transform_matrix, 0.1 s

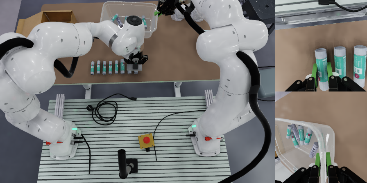R 664 -160 97, 6 64 -77, -7 -77 -64, 15. L 354 -21 22, -10 0 -100, 0 100 0, 22. Camera -163 -17 1006, 34 -1 -94, -3 -100 0
right matrix: 0.996 -0.074 0.058 0.664 -0.094 -0.766 0.636 -0.160 -0.002 -0.639 -0.770 0.097; gripper: 0.015
left matrix: -0.995 -0.005 -0.096 0.354 -0.004 1.000 -0.003 -0.021 0.096 -0.003 -0.995 0.022; gripper: 0.022

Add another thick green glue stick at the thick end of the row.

right matrix: 0.996 -0.074 0.058 0.664 -0.094 -0.766 0.636 -0.160 -0.002 -0.638 -0.770 0.097; gripper: 0.000
left matrix: -0.996 -0.005 -0.089 0.353 -0.005 1.000 -0.003 -0.021 0.089 -0.003 -0.996 0.025; gripper: 0.037
